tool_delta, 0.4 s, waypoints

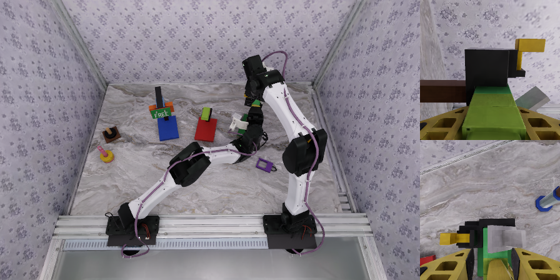R 194 724 645, 20 80 57, 93 2 -36, 30. L 192 803 627, 14 -4 99, -3 -100 -4, 31. Camera 957, -1 86 50, 100 1 0

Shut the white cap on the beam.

R492522486501495497500 L500500500500500500489
